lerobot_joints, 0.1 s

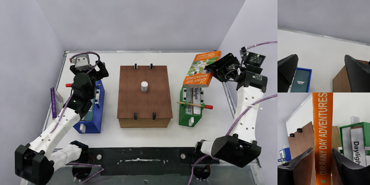R joints -23 74 85 -49 -33 31, 334 -329 321, 82 25 -52, -24 -68 -70, 27. L joints -23 61 47 15 -25 -12, 372 224 310, 100 5 1, 5 -98 21, 86. Camera -162 15 944, 51 -1 -86, -1 -100 0
{"right_j1.pos": -22.6, "right_j2.pos": 73.6, "right_j3.pos": 84.5, "right_j4.pos": -49.3, "right_j5.pos": -33.4, "right_j6.pos": 31.3, "right_grip.pos": 32, "left_j1.pos": -22.9, "left_j2.pos": 61.0, "left_j3.pos": 46.6, "left_j4.pos": 14.8, "left_j5.pos": -25.4, "left_j6.pos": -11.8, "left_grip.pos": 100}

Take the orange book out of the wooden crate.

{"right_j1.pos": -25.7, "right_j2.pos": 76.4, "right_j3.pos": 88.0, "right_j4.pos": -52.4, "right_j5.pos": -25.9, "right_j6.pos": 24.5, "right_grip.pos": 0, "left_j1.pos": -22.9, "left_j2.pos": 61.0, "left_j3.pos": 46.6, "left_j4.pos": 14.8, "left_j5.pos": -25.4, "left_j6.pos": -11.8, "left_grip.pos": 100}
